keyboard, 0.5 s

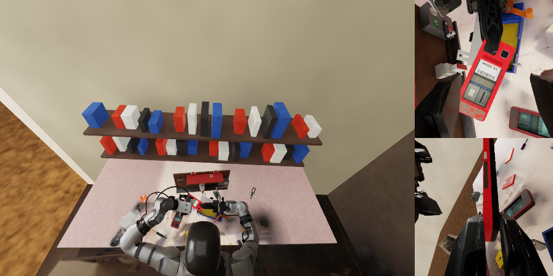R -3 902 341, -99 12 6, 13 86 50, 13. L -63 842 321, 67 69 26, -12 45 -88, 62. Camera 1021, 2 72 70, 100 -3 0

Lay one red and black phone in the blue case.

R> a3 k1 x13 L> d3 f2 w2 i4 e8 j9 x1
